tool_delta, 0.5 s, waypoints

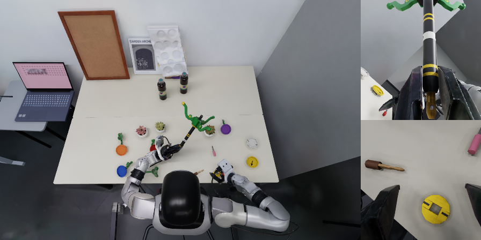R 192 983 195, -49 71 50, 79 13 60, 71. L 5 842 273, 84 -51 18, -28 -69 -67, 15. Camera 1030, 0 90 44, 100 -1 0

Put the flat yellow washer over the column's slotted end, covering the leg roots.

R476501478491482497501 L500500500500500500485
